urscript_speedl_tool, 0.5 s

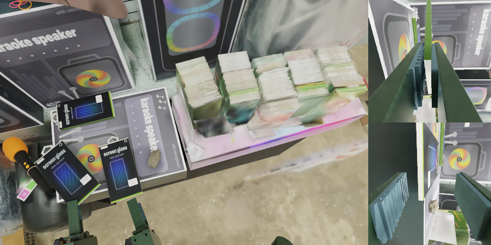R -126 691 21, -42 20 88, -7 -98 19, 45. L -272 658 21, -25 0 97, 1 -100 0, 6. Base. Camera 713, 0 94 35, 100 0 0

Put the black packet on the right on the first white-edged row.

speedl(in_tool([-0.023, -0.025, 0.031, -0.23, 0.12, -0.04]), a=5) # right
rq_move(142) # right
speedl(in_tool([0.000, 0.000, 0.000, 0.00, 0.00, 0.00]), a=5) # left
rq_move(255) # left
set_base([0.000, 0.000, 0.000])
